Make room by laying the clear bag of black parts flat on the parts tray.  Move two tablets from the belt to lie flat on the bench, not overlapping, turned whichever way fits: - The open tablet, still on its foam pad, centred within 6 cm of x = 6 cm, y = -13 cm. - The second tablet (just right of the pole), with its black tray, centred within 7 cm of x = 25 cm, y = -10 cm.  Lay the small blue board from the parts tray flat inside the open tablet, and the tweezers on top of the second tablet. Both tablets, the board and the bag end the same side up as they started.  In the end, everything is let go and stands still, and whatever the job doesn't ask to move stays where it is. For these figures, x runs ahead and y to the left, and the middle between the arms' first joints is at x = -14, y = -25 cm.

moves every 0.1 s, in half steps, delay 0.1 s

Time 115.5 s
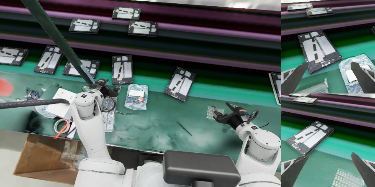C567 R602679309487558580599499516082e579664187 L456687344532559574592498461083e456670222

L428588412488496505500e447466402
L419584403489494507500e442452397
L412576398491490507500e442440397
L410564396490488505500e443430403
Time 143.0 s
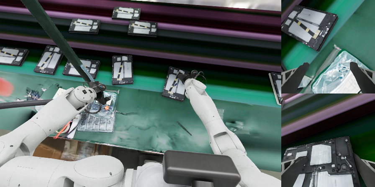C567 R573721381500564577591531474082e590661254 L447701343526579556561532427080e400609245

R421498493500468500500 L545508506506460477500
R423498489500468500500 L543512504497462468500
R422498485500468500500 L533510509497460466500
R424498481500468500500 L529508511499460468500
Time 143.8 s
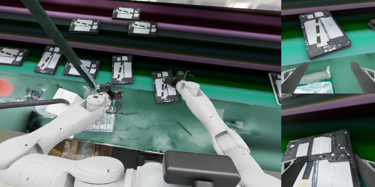C567 R544721374468564570594531514082e592660255 L458703349519567572598496478082e403621246

R447500471500478500500 L507518513497460466500e515554491
R464500479500486500500 L503518516497458466500
R481498490500492500500 L501522530497466472500
R489500495 L497520551498474478500
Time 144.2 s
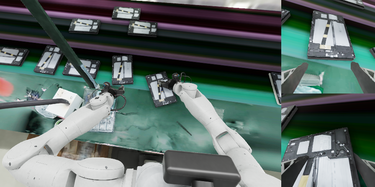C567 R537721370461564566592531524082e593659255 L458706353513565575596474506082e407631247

R492500497 L481518582499486488500
R494500497 L472512607
R494500497 L474504589
R494500499 L487500559e528528525
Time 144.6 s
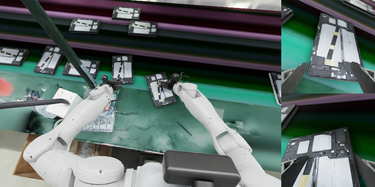C567 R537721370461564566592531525082e593659255 L453710370512565575594469512082e413639252

R494500499 L496502524e517518510
R494500497 L499498508
R494500497
R494500499
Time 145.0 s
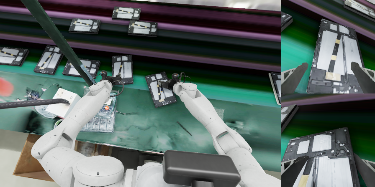C567 R537721370461564566592531525082e593660255 L453710373512564576594469512082e415642254

R494500499
R494500497
R494500497
R494500499
R494500499
R494500497
R494500497
R494500499
R494500499
R479500494
R463500489
R437498476500488502500
R424500465500476502500
R428500458500472502500
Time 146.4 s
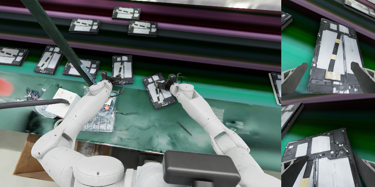C567 R528721366456564563590531531082e592660255 L453710373512564576594469512082e415642254

R430498458500470500500
R436498456500470500500
R437500452498470500500
R443500447500472500500
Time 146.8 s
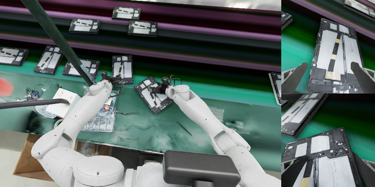C567 R516721357444564552581531549082e592659256 L453710373512564576594469512082e415642254

R445498445500472500500
R446500441500472500500
R448500441500472500500
R452500436500472500500
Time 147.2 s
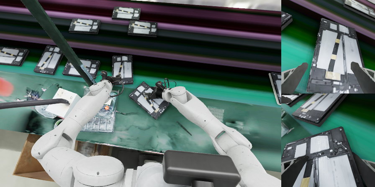C567 R505721346435564541571531564082e594658257 L453710373512564576594469512082e415642254

R456500436500474500500
R467500449498480500500
R479500464498486500500
R490500481500494500500
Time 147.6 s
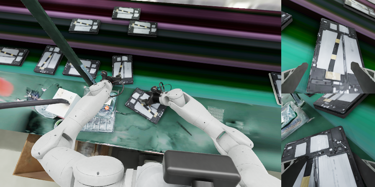C567 R499721337430564532561531573082e595657257 L453710373512564576594469512082e415642254

R493500491
R495502494
R495502494
R495502494
R495502494
R495502494
R495500494
R495500494
R495500494
R498500496
R498500496
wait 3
R498500482500490500500
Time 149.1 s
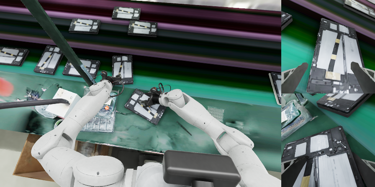C567 R499721336430564531561531573082e596657257 L453710373512564576594469512082e415642254

R499500468500482500500
R502500456500482500500
R499500446500484500500
R496500438500484500500
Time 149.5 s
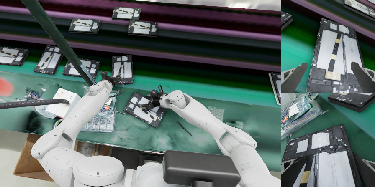C567 R498721327426564521551532580082e598656256 L453710373512564576594469512082e415642254

R494502436500486498500
R494500436502486498500
R494500434502486500500
R494500434500486500500
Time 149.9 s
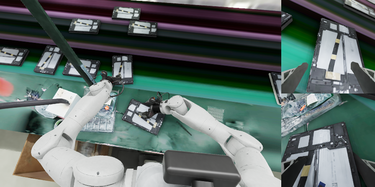C567 R496721313425564514542531585082e602656253 L453710373512564576594469512082e415642254

R492500436500484500500
R490500437500482500500
R490500437500482500500
R490500437500480500500
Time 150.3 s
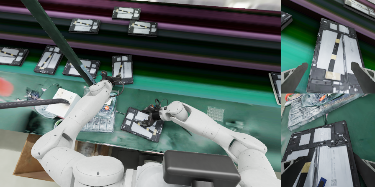C567 R494721300424564504531531590082e605655251 L453710373512564576594469512082e415642254

R488500437500478500500
R492500457502484500500
R496498474502490500500
R499498492
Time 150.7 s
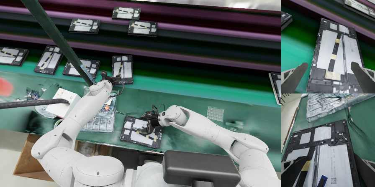C567 R492721289423564495520531593082e606655251 L453710373512564576594469512082e415642254

hold
R503500506
R503500506
R503500506
R503500506
R503500506
R503500506
R502500504
R502500504
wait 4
R503496514
R504492524
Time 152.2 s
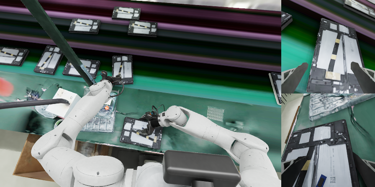C567 R493721290424564494520531593082e607654252 L453710373512564576594469512082e415642254

R503450528
R501412528
R495426575508514499484
R493466617516528497483
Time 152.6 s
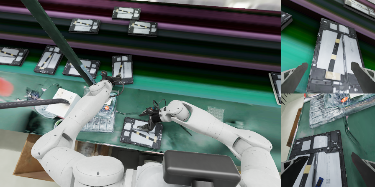C567 R493710299424565499524529593076e606652255 L453710373512564576594469512082e415642254

R492492633516534495475
R492502635514534495483
R493506637514532495476
R495506639516532495483
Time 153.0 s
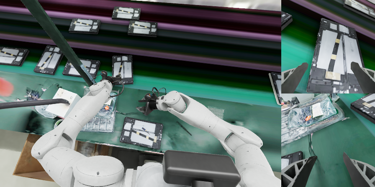C567 R492710326430567524546518587045e597654260 L453710373512564576594469512082e415642254

R495506639516534495475
R495508637514534495483
R495508637514534495478
R497508637516534495485
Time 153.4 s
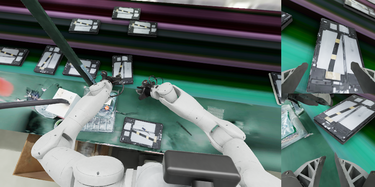C567 R490711355442566547567506574014e584654266 L453710373512564576594469512082e415642254

R497506599510524495485
R500506564506516495493
R503502532504508498500
R501500508
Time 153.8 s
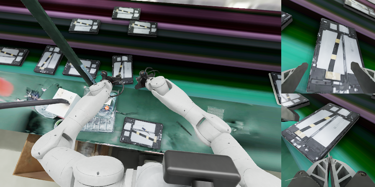C567 R490712370450564558576500566000e573652271 L453710373512564576594469512082e416642254

hold
hold
R500514502 L504516502
R500532502 L508530503
R496548498 L510542501
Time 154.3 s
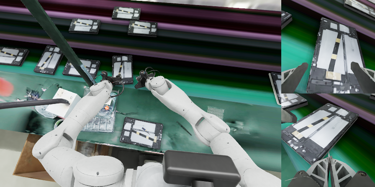C567 R490714371450564559576500565000e570652271 L453713373512565575594469512082e417643254

R493556495 L508546501
R493546495 L504538502
R497534494 L502524502
R487516495 L510508503
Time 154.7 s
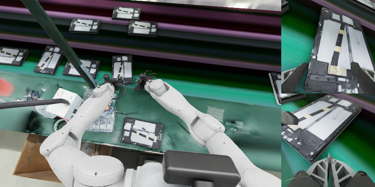C567 R490723371450564558576500565000e566652271 L454720373512565575594469512082e420646255

R480506496 L518502502
R478500496 L520498502
R486500499 L516498503
R488500499 L518498502
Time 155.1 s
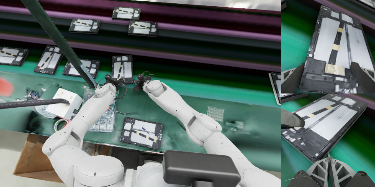C567 R486724370450564558576500565000e563652272 L456721374511565575594469513083e421647256

R488500499 L520498502
R486498497 L520498502
R484498495 L520496502
R483496486 L517496492
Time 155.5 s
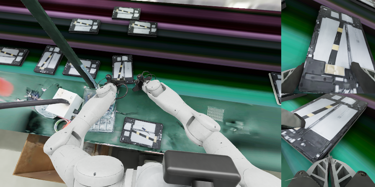C567 R487724371451565559576499564000e562652271 L457721374510565575594470513084e421648256

R481496474 L516496482
R476496458498498504500 L511498469502506498500
R473494450498500504500 L509498463502508498500
R472494456 L507498469500506498500
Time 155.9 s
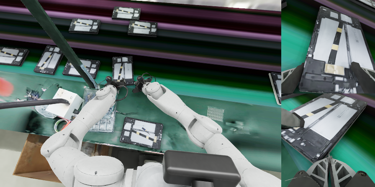C567 R487724366453565560578498563000e565654269 L457721369512564576595470511084e419647253

R475494468 L510498479e494502480
R490494481 L505498487e497504486
R505494489 L499500494
R503496494
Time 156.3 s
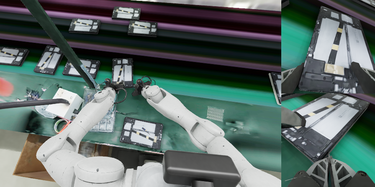C567 R486724362451564559577500564000e568657266 L456720366513564575595469510084e418646251

hold
R498500496
hold
hold
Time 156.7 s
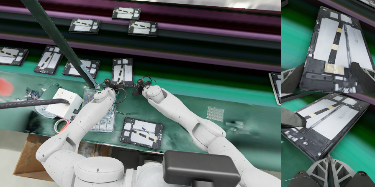C567 R486723362451564559577500564000e570657266 L456720366514564575594469510084e417646250

hold
R510498499 L488494505
R520494500 L481488512
R526452496 L479488556500494500500
R521412490 L487490596502490500500
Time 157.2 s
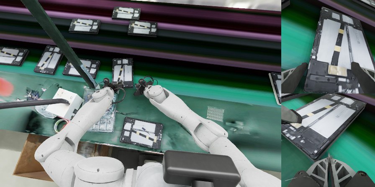C567 R490721361452566558577500564000e575657264 L453720370512566574594469512083e420646254

R539424464502500502514 L501488616504490500500
R562460436500498500507 L505492616502490500500
R579496416496498496505 L505490616502490498500
R577496417 L507488618504490498500
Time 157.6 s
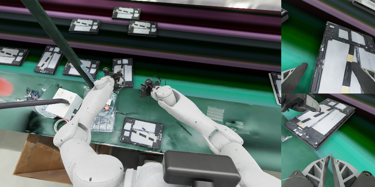C567 R502711351452566557577500564006e591659257 L451721391507565575593469518083e433648269

R578502412498498498505 L510488610504492500500e606480599
R578504412 L517488599502494500500
R578502414498498498506 L535488557502504498500
R578504414496498498500 L550486523502514500500
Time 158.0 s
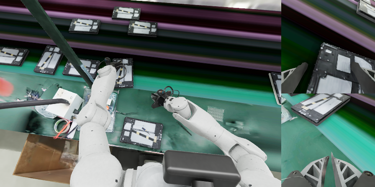C567 R519711333452568556576500565012e608656242 L454720409505564576593468520083e449645284

R579502416496498498506 L560496500500524502500
R576502415496498496505 L576500495500532500500
R578504414498498496506 L586496492500534500500
R578504414498498498505 L579496489500532502500
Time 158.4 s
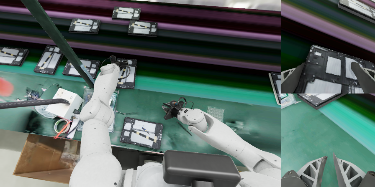C567 R536712316453570554575500566019e624646228 L466720407519565574595469502083e452643287

R580506412496498496506 L583496484500536500500
R578506412496498496500 L581498481500536500500
R578506414496498498506 L578496477500534500500
R580506412496498496505 L580498473500534500500
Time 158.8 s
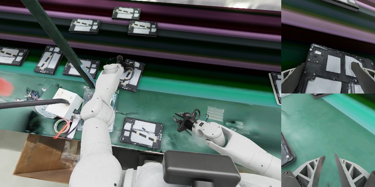C567 R553712299453571552574500567026e635627218 L481720403537564567593469479084e453642288

R582508412496498496507 L577498467500536500500
R580510410494498497505 L573498465500536500500
R562510430494498497500 L571498461502538500500
R538506452 L567498460502538500500
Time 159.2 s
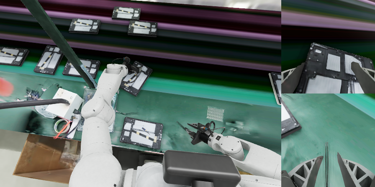C567 R568713284454574550574500568032e639609214 L495720396553564555584468456084e454642288

R516504476 L564498454500538502500
R505504489 L562498450500536502500
L547496462500528500500
L526498478500518500500
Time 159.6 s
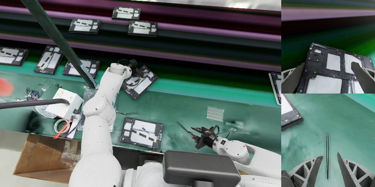C567 R570713281454574549573500568032e640604214 L506720386565564541571468438083e455641289

L513500491502508502500
L512500495
L508500495
hold
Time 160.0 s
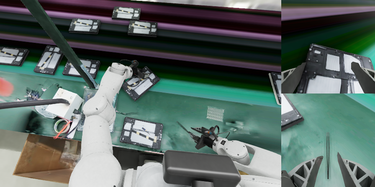C567 R570714281454574549573500568032e640604214 L507719386566564540569469435083e455641289

Le510506499
Le510504499
L506500499
L506500499
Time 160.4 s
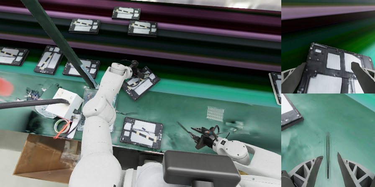C567 R570714281454574549573500568032e640604214 L507719385566564539569469435083e455641289

L504500500
L504498500
L504498502
L504500500
L504500502
L504498502
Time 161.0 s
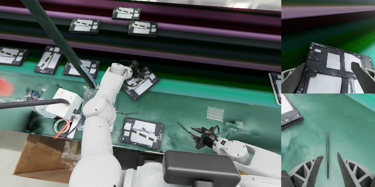C567 R570714281454574549573500568032e640604214 L507720385566564539569469435083e455641289

L504498502
L504496502
L504496502
L517496492500508500500
L531498483500514500500
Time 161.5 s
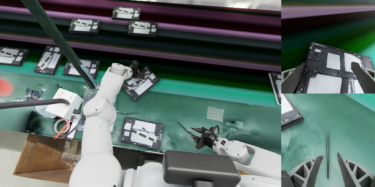C567 R570714281454574549573500568032e640604214 L507720385566564538569469434083e456641289

L549498467500522500500
L562498454500530500500
L559498446502534500500
L551498443502536500500
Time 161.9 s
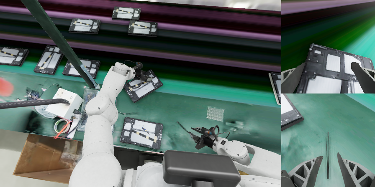C567 R570714281454574549573500568032e640604214 L517719377572564526555469423084e458641290

L540500436500538500500
L532500435500538502500
L524500432500538502500
L517500428500540500500
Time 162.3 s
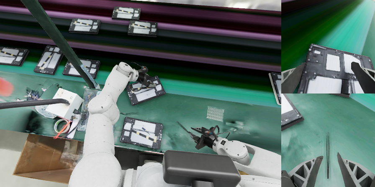C567 R570714281454574549573500568032e640604214 L523719363577564505532468411084e459640291

L504500431500536500500
L500502430500532502500
L493502426500530502500
L487506425500528502500
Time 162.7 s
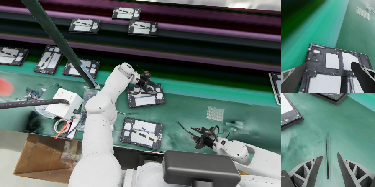C567 R570714281454574549573500568032e640604214 L524719349576564487510469406084e455640290

L479506428500526502500
L475506428500526500500
L479506446500520500500e472508484
L484508461498512502500
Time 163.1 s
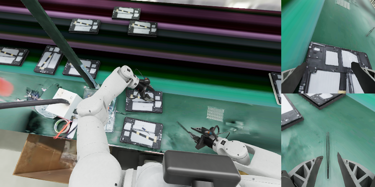C567 R570714281454574549573500568032e640604214 L520719336572564475494469405084e448640287

L494504480
L497504490
L497504494
L498504496
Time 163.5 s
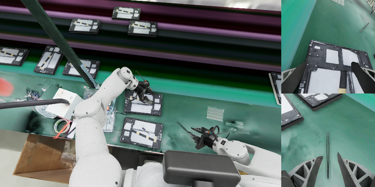C567 R570714281454574549573500568032e640604214 L520719334572564473492469405083e446641286

L498504496
L498504496
L498504496
L498504496
L498504496
L498504496
L498504496
L500504498
L500502498
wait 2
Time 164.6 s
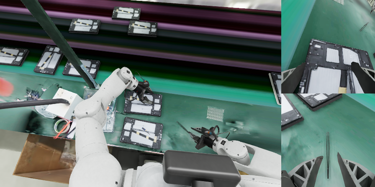C567 R570714281454574549573500568032e640606214 L519719334572564473492469405083e446641286

hold
R493514507 L503496510
R487528513 L504492520
R484538520 L502448526
R484544526 L500404526
R490538519 L451398535516490501500
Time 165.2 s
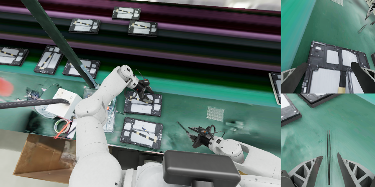C567 R567722283454574549573500568032e639614214 L519712335571564471492467406083e442637285

R495526513 L405416539527480506500
R499514506 L373436536527474510500
R498506502 L370444532525474510500
R498502502 L368446532527474510500
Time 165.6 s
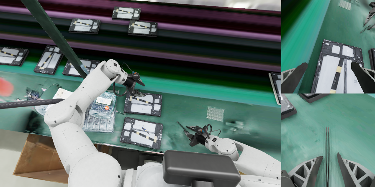C567 R567725285455574549573500568032e638619214 L498698342569572494508484402083e422629276

L368446532527474510500
L404460523519480506500e450474440
L437472516512486503500e472486460
L475486508506494499500
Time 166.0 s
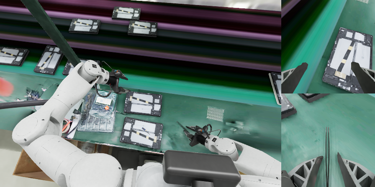C567 R567725285454574549573500568032e638620214 L478691346565575514523498403083e411622265

L491490507
L501490508
L501492508
L501492508
L503492508
L503492508
L501492508
L501492508
L503492508
L503492508
L501492508
L501492508
R500500500500498500468 L503492508
